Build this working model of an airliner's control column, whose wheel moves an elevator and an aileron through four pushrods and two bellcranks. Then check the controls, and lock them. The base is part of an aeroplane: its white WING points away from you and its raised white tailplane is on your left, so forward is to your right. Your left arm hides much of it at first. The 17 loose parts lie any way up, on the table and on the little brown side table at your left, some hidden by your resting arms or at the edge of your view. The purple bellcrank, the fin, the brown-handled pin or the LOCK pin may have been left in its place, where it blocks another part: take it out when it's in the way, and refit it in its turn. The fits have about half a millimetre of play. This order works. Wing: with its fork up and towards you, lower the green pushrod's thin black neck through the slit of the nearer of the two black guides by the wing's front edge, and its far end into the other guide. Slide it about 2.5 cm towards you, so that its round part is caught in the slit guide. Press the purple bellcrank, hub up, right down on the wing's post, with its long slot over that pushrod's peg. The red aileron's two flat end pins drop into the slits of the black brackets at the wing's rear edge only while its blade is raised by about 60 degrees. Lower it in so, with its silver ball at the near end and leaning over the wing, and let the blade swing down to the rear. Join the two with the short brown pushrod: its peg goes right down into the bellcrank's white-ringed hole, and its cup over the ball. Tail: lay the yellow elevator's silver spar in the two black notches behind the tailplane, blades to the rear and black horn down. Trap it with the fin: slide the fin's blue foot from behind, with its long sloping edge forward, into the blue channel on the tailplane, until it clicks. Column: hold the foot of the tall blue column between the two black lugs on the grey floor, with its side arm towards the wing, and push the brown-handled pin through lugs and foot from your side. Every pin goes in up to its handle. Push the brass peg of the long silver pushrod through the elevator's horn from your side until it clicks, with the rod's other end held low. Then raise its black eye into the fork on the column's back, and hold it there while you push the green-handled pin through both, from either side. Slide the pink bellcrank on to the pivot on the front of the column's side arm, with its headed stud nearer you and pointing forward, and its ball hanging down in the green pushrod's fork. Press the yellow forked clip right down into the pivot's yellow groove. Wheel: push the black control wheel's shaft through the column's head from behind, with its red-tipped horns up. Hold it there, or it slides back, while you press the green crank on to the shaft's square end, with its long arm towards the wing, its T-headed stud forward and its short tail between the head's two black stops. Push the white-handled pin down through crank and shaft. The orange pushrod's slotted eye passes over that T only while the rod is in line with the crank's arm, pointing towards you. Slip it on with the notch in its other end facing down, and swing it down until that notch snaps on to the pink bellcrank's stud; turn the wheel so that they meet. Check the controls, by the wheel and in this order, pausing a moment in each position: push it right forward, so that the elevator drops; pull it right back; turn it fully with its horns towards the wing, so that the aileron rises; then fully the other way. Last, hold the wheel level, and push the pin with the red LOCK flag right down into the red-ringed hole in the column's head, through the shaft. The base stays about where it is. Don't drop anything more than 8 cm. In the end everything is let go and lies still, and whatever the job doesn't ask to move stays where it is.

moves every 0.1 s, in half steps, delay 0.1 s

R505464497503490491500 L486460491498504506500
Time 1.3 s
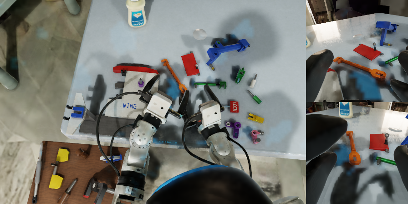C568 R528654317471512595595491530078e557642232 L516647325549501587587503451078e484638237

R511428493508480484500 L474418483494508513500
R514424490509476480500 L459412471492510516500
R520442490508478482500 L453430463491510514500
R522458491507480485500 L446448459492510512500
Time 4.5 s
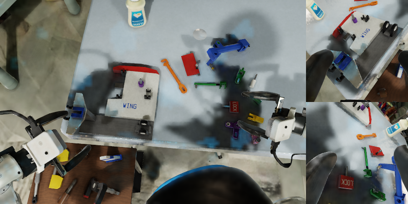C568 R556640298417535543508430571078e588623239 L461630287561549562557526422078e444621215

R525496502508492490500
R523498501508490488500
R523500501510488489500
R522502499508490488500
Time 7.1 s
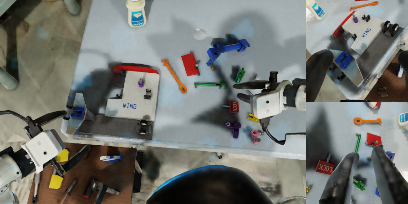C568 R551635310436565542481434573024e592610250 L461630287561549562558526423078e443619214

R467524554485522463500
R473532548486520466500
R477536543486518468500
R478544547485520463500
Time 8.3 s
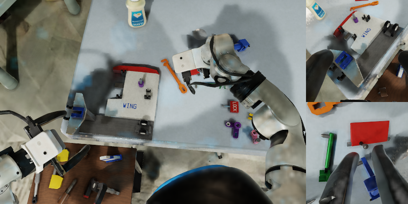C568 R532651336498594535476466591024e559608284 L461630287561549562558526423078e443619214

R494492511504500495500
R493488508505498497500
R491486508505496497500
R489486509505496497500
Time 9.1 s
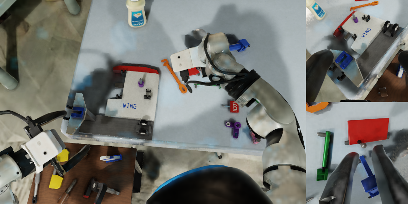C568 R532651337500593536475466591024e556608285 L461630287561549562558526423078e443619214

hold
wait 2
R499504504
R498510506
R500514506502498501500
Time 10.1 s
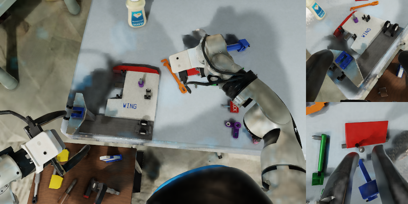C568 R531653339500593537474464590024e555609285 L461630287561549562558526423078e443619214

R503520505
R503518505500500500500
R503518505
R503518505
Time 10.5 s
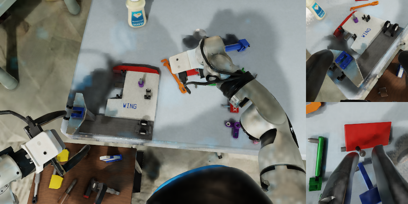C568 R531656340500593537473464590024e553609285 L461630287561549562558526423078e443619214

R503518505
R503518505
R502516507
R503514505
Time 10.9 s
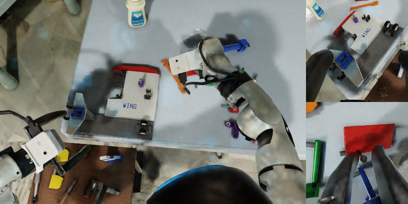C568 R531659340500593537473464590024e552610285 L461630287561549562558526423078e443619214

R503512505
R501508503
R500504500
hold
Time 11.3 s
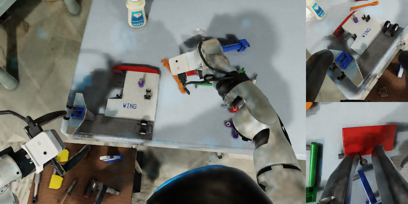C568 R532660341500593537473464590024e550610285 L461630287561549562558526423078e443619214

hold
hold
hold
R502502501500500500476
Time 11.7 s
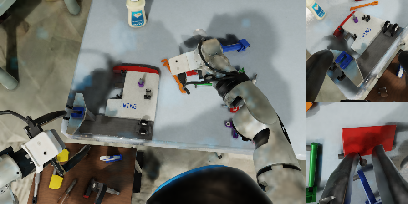C568 R531660341500593537473464589024e550610285 L461630287561549562558526423078e443619214

R502502501500500500476
R502502501498500499489
R503502499498500499491
R503502499498500499491
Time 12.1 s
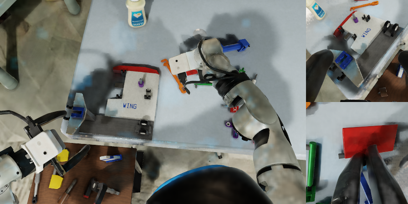C568 R531660342500593537473464589010e550610285 L461630287561549562558526423078e443619214

R501504498500500500491
R501490498
R501478498
R499468497
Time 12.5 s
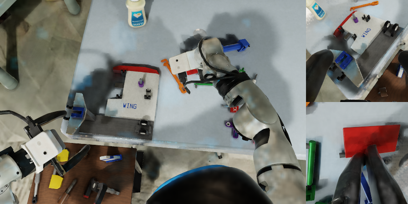C568 R532659341500593537473464589009e550610285 L461630287561549562558526423078e443619214

R496464499
R495472503
R494480504
R496486505
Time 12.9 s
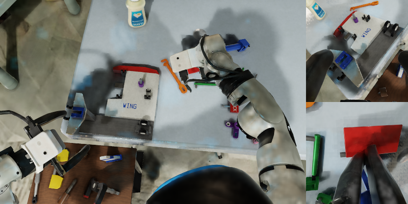C568 R532656341501593536473465590008e552609285 L461630287561549562558526423078e443619214

R496488505
R496488505
R496488505
R497492503
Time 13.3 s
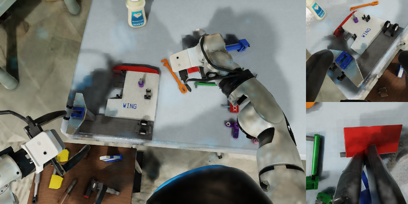C568 R532655341500593536473465590008e552608285 L461630287561549562558526423078e443619214

R497494501
hold
hold
hold
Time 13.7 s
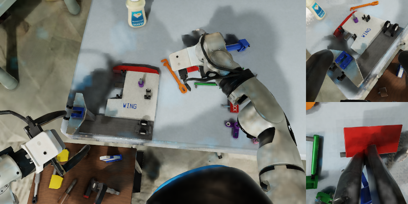C568 R531655341500593537473464590008e552608286 L461630287561549562558526423078e443619214

hold
R496482499500500506492
R494466498498502512492
R464444488497504528492
R434432476494506544492
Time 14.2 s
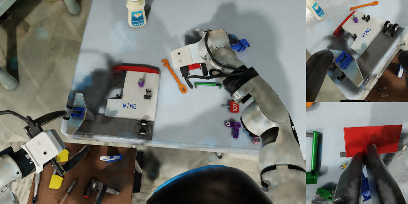C568 R531650341496593537476463590008e554607286 L461630287561549562558526423078e443619214

R397434461492510561492
R375444451492512569492
R360464446490512575492
R357476448492512575492
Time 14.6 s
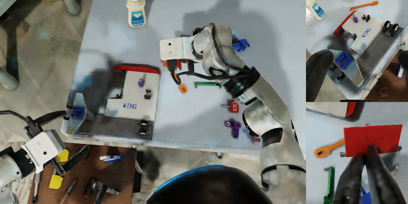C568 R514639335467588534495462592008e554609285 L461630287561549562558526423078e443619214

R365492450490514573492
R374502455492516569492
R390524463493514565492
R405538470496514562492
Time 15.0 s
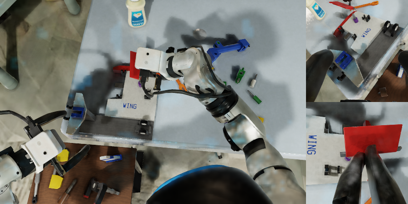C568 R490640326435569533517471594008e547620280 L461630287561549562558526423078e443619214

R436540485499510548492
R460538493501508536492
R482528498502504520492
R485520493502500513492
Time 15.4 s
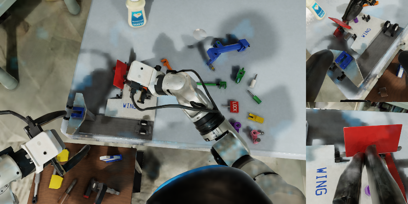C568 R481647323422551537530479593008e543629272 L461630287561549562558526423078e443619214

R489508494502498507492
R489506490
R489502490
R489502490
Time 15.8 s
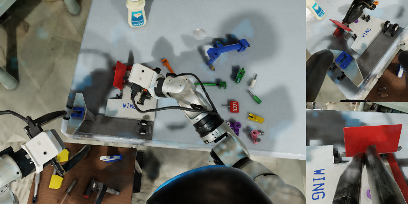C568 R481649323421548538532479592008e543630271 L461630287561549562558526423078e443619214

R491502489
R491500490
R492500491
R494498494
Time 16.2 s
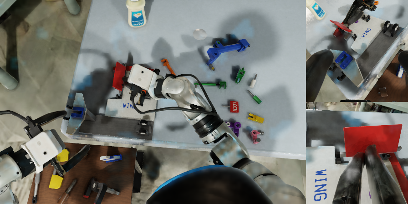C568 R480649323420547537531480593008e543631271 L461630287561549562558526423078e443619214

R497500497
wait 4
R499506497498500499492
R497512497496500499492
R499510497
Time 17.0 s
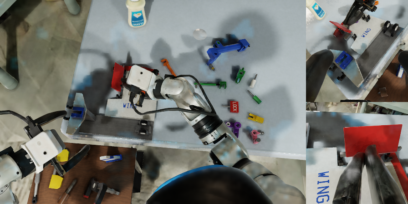C568 R479649322420547537531480593008e543631270 L461630287561549562558526423078e443619214

R500506500
R500502500
R500504500
R500504500
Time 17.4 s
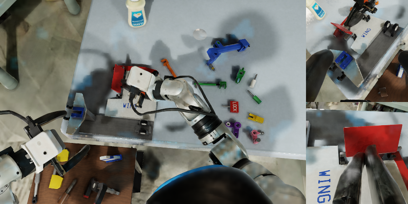C568 R479650322420548536531481593008e542631270 L461630287561549562558526423078e443619214

R500508500
R500508500
R500508500
R500508500
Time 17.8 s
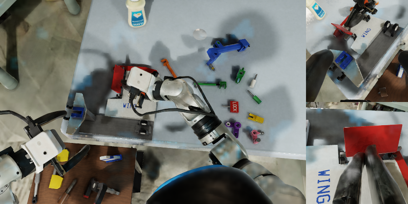C568 R479651322420548536531481593008e542631270 L461630287561549562558526423078e443619214

R500508500
R502508501
R502508501
R502506501
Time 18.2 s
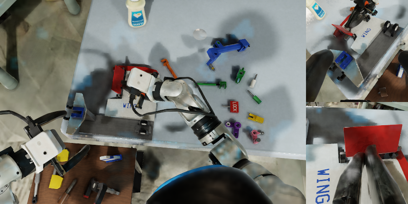C568 R479652322420547536531481593008e542631270 L461630287561549562558526423078e443619214

hold
hold
hold
R501502496499500496492
R501502492498500493492
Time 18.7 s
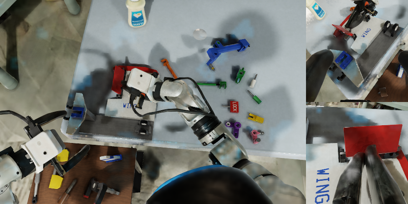C568 R479653322420547536530481593008e542631270 L461630287561549562558526423078e443619214

R500500494498500493492
hold
R501500496496498499492
R500500500500500500492
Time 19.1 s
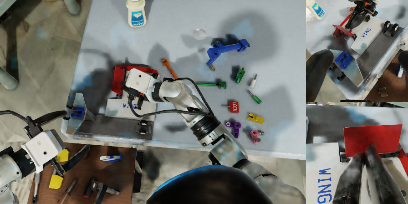C568 R479653321421549537531481593008e542631270 L461630287561549562558526423078e443619214

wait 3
R500494500
R500488500
R499484502
R501480504500496500492
R501486504
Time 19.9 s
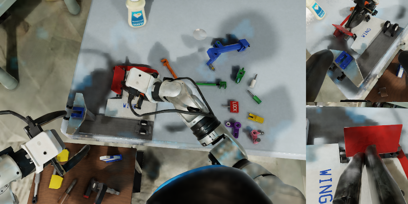C568 R479652321421550536531482593008e542631270 L461630287561549562558526423078e443619214

R500490506
R503496505
R503496505
R503496505
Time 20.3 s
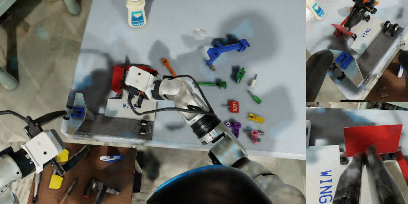C568 R479651321421550535530482594008e542630271 L461630287561549562558526423078e443619214

R503496505
R503496505
R501498503
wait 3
R500498500501498503492
R501500503503498505492
R501502503503498505492
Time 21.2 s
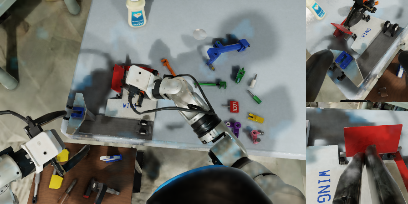C568 R479650322421549536530481593008e542630271 L461630287561549562558526423078e443619214

R502510501
R501512498
R501512496
R499512496
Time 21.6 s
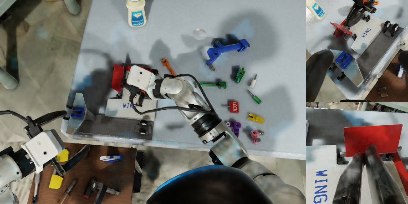C568 R479651322420548535529480593008e542630271 L461630287561549562558526423078e443619214

R499510497
R499510497
R499512496
R501510496
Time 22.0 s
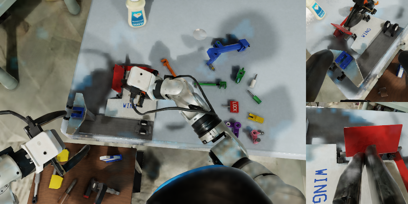C568 R479652322419547535529480593008e542630271 L461630287561549562558526423078e443619214

R501510496
R501510496
R501510496
R501510496
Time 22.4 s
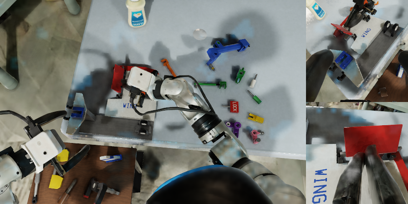C568 R479652322419547535529479593008e542630271 L461630287561549562558526423078e443619214

R501508496
R501508496
R501506498
R501504498
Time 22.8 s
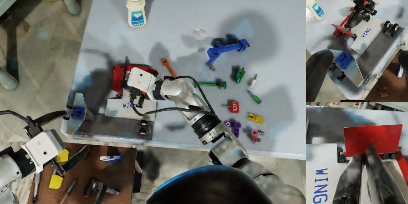C568 R479652322419547535529480594008e542631271 L461630287561549562558526423078e443619214

hold
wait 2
R501500496
R501498492
R501498492
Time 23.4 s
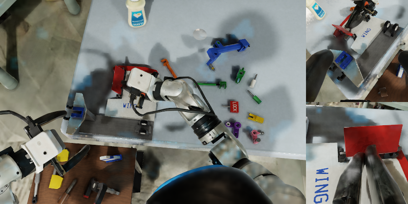C568 R479653322419547535530481594008e542631270 L461630287561549562558526423078e443619214

R501498496
R501500498496500499492
R500500500500500500492
hold
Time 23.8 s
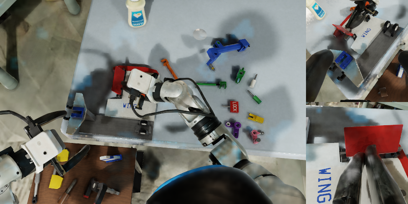C568 R479653321420548536531481593008e542631270 L461630287561549562558526423078e443619214

hold
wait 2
R500494500
R500488500
R499484502499498497492
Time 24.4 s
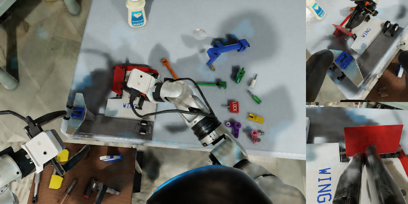C568 R479653321420548536531481593008e542631270 L461630287561549562558526423078e443619214

R498482506497496497492
R498486506
R498492506
R498492506
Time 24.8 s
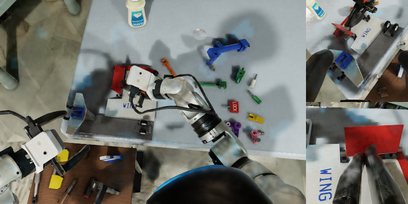C568 R479651321420550533529483594008e542630271 L461630287561549562558526423078e443619214

R498492506
R498492506
R498492506
R496492505
R497494503
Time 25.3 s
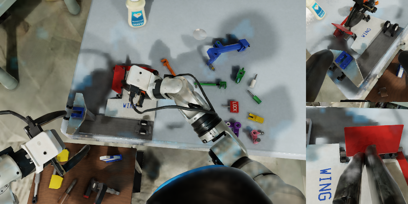C568 R479651322420550533529483594008e542630271 L461630287561549562558526423078e443619214

R497496501
hold
hold
R500498500502498501492
R500498500503496503492
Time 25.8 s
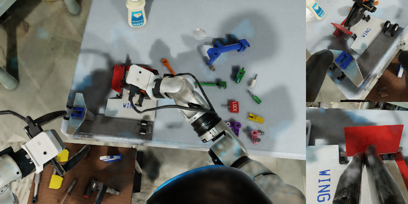C568 R479650322420550534529482594008e542630271 L461630287561549562558526423078e443619214

R500502500
R501508498
R501510498
R501512498
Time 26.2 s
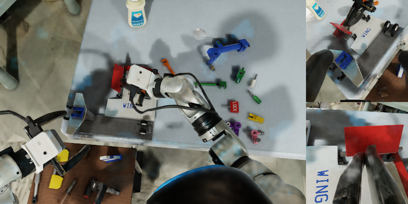C568 R479650322419548534528481594008e542630272 L461630287561549562558526423078e443619214

R501512498
R499510497
R499510496
R499508496
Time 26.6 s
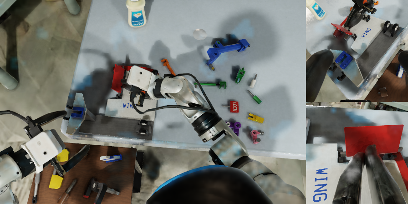C568 R479652322419548533527481594008e542630272 L461630287561549562558526423078e443619214

R501508496
R501508496
R501508496
R501508496
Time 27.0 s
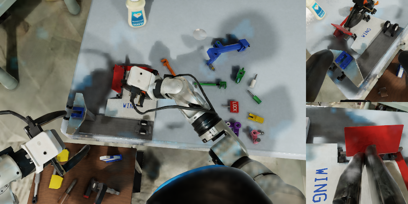C568 R479652322419548533527480594008e542630271 L461630287561549562558526423078e443619214

R501506496
R501506498
R501504498
hold
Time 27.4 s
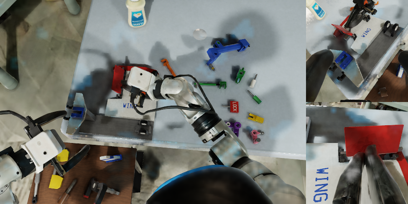C568 R479652322419548533527481594008e542630271 L461630287561549562558526423078e443619214

hold
hold
R499500496
R497498491
R496498492
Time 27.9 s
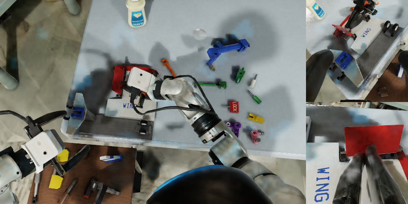C568 R479653321419548533528482594008e542630271 L461630287561549562558526423078e443619214

R497498497
R497500497496498499492
R498502499492498499492
R498504499490498499493
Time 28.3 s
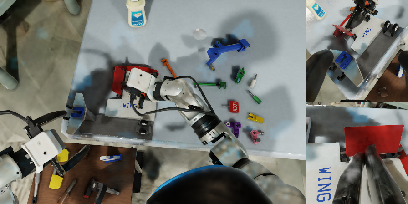C568 R479653321419549533528483594008e542630271 L461630287561549562558526423078e443619214

R498504499489498501493
R497502501491500501493
R499504502491500501492
R499504502494500500492
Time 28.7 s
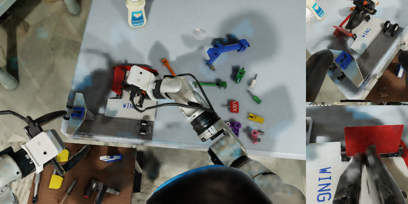C568 R479654322419551530528488595008e541629272 L461630287561549562558526423078e443619214

R499504502
R497502501
R497502503
hold
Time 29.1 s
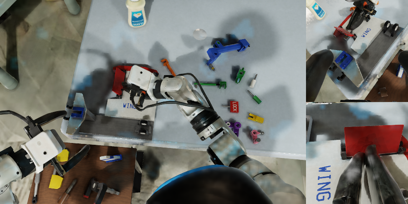C568 R479655322419551529528490595008e541629272 L461630287561549562558526423078e443619214

hold
hold
hold
R498498499498500487492
R498494499496500473493
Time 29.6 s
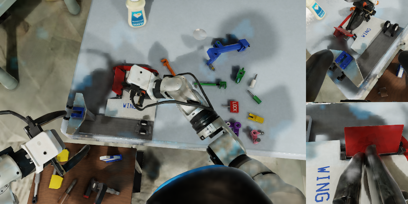C568 R479655322420552529528491596008e540628273 L461630287561549562558526423078e443619214

R498496499496500461492
R496494499497498459492
R496496501497498459492
R496496501497498459492
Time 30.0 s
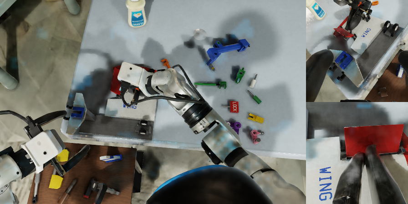C568 R478654322433569527526488596008e536622276 L461630287561549562558526423078e443619214

R497496501497498459492
R497498501497498459492
R497498501501498473493
R501500503502498488492
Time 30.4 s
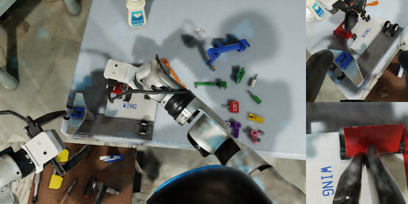C568 R477654322451584524522486596008e528613279 L461630287561549562558526423078e443619214

hold
hold
R499496502
R499496502
R499498502
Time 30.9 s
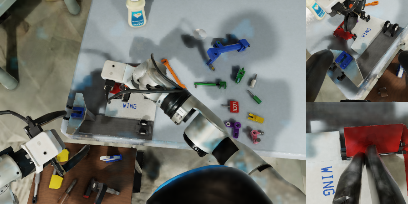C568 R476654322453585524521485597008e526611279 L461630287561549562558526423078e443619214

hold
hold
hold
hold
